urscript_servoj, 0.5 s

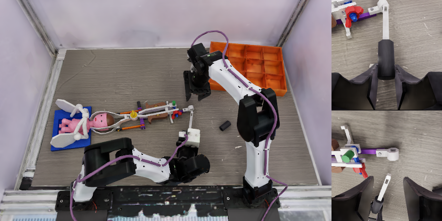R joints 23 118 101 -58 -4 18, 384 -113 103, 22 18 -96, 12 -98 -16, 46. L joints -80 116 57 21 -65 -36, 217 -88 52, 95 -17 -27, -17 -98 0, 24. Camera -162 -9 962, 49 1 -87, -1 -100 -2
servoj([0.4058, 2.0524, 1.7682, -1.0132, -0.0675, 0.3203]) # right
rq_move(123) # right
servoj([-1.3956, 2.0328, 0.9973, 0.3615, -1.1273, -0.6264]) # left
rq_move(187) # left

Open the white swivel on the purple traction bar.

servoj([0.4502, 2.1468, 1.8157, -1.0507, 0.0337, 0.2867]) # right
rq_move(121) # right
servoj([-1.4028, 2.0731, 1.0075, 0.3500, -1.1552, -0.6496]) # left
rq_move(255) # left
